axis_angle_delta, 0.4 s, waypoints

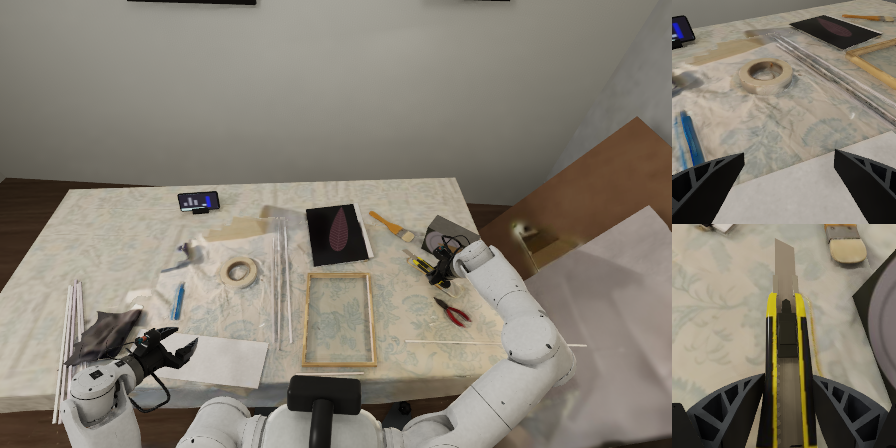R 564 -322 57, 40 30 -87, 70 -71 8, 34. L 260 422 124, 77 -29 -57, -36 -93 0, 80. Camera -88 -28 1056, 65 4 -76, 7 -100 0

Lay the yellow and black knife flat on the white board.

right position: 0.1 1.3 0.8; rotation: 0.24 -0.63 0.73 1.1; gripper: 0.0
